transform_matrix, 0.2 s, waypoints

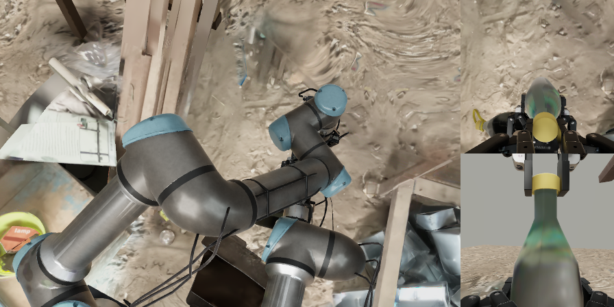R 719 9 249, 97 25 3, 25 -97 0, 75. L 699 5 365, -1 0 -100, 30 -95 0, 31. Camera 156 -6 1675, 30 15 -94, 45 -89 0
right matrix: -0.025 0.254 0.967 0.719 -0.003 -0.967 0.254 0.009 1.000 0.003 0.025 0.249; gripper: 0.075
left matrix: 0.953 0.304 -0.011 0.699 0.304 -0.953 -0.004 0.005 -0.012 0.001 -1.000 0.365; gripper: 0.031

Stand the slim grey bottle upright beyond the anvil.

right matrix: -0.003 0.254 0.967 0.716 0.000 -0.967 0.254 0.008 1.000 0.001 0.003 0.232; gripper: 0.035
left matrix: 1.000 0.003 -0.012 0.699 0.003 -1.000 -0.001 0.005 -0.012 0.001 -1.000 0.352; gripper: 0.000
